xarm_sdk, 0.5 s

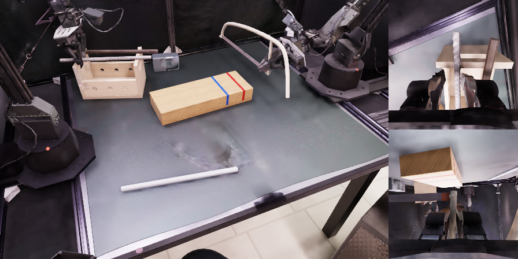R 44 -175 124, 10 95 -31, -99 13 8, 1. L 284 344 139, -8 -11 -99, 94 -35 -4, 25. Camera -619 305 596, 68 -26 -68, -36 -93 -1
right.set_servo_cartesian([44.0, -175.3, 123.9, 165.5, 71.3, -111.6])
right.set_gripper_position(21)
left.set_servo_cartesian([284.2, 343.9, 138.8, -177.8, 7.8, 69.8])
left.set_gripper_position(395)

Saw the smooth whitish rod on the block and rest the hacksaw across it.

right.set_servo_cartesian([44.0, -175.2, 124.1, 165.1, 71.4, -111.9])
right.set_gripper_position(0)
left.set_servo_cartesian([180.1, 319.7, 194.0, -180.0, 8.0, 70.2])
left.set_gripper_position(408)
